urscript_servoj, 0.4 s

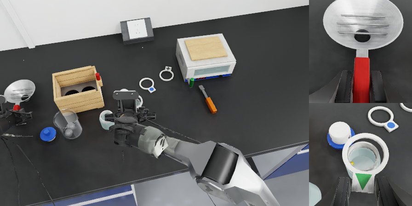R joints 46 134 -108 -49 54 83, 471 7 75, 70 -16 -69, -19 -98 3, 25. L joints 17 131 -92 -69 18 82, 582 417 46, 78 -6 -62, -7 -100 0, 16. Camera 18 34 778, 55 -13 -82, -23 -97 0
servoj([0.8024, 2.3369, -1.8890, -0.8507, 0.9405, 1.4427]) # right
rq_move(190) # right
servoj([0.2977, 2.2925, -1.5970, -1.2096, 0.3192, 1.4318]) # left
rq_move(213) # left

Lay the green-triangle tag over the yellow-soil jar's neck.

servoj([0.8114, 2.3515, -1.8671, -0.8801, 0.9001, 1.4790]) # right
rq_move(222) # right
rq_move(255) # left
